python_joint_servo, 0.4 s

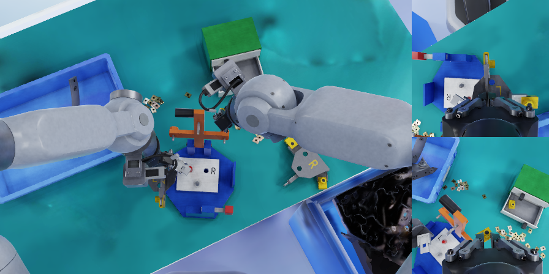R joints -126 -57 89 108 137 -42 31, 486 -42 196, 30 18 -94, 65 -76 6, 12. L joints 117 67 -59 -109 -1 -25 27, 371 95 104, -9 -15 -99, 1 99 -15, 4. Camera 115 3 1254, 29 0 -96, -2 -100 0
right.servo_j([-2.204, -0.994, 1.552, 1.886, 2.384, -0.730, 0.544])
right.gripper.move(0.012)
left.servo_j([2.044, 1.166, -1.034, -1.900, -0.015, -0.430, 0.470])
left.gripper.move(0.004)

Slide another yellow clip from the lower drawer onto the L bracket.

right.servo_j([-2.076, -1.007, 1.429, 1.982, 2.092, -0.742, 0.165])
right.gripper.move(0.000)
left.servo_j([2.035, 1.179, -1.064, -1.963, 0.282, -0.426, 0.391])
left.gripper.move(0.000)
